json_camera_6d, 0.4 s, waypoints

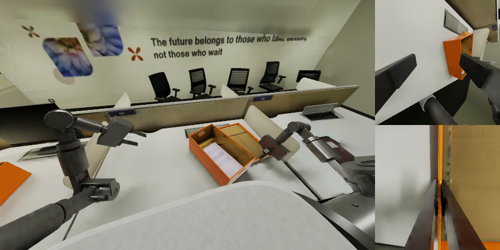R 567 258 807, -23 79 56, -33 -61 72, 3. L -281 86 616, 60 36 71, 71 -64 -28, 77. Base. Head -14 40. Camera 756, -2 -76 -64
{"right": {"position": [0.567, 0.258, 0.807], "rotation": [-0.917, 0.021, -0.399, -0.329, -0.609, 0.722], "gripper": 0.003}, "left": {"position": [-0.281, 0.086, 0.616], "rotation": [-0.357, -0.678, 0.642, 0.714, -0.641, -0.281], "gripper": 0.077}, "base": [0.000, 0.000, 0.000], "head": [-0.248, 0.699]}

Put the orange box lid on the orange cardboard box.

{"right": {"position": [0.563, 0.201, 0.767], "rotation": [-0.911, 0.030, -0.411, -0.324, -0.667, 0.671], "gripper": 0.000}, "left": {"position": [-0.272, 0.056, 0.616], "rotation": [-0.378, -0.666, 0.643, 0.627, -0.695, -0.352], "gripper": 0.077}, "base": [0.000, 0.000, 0.000], "head": [-0.248, 0.697]}
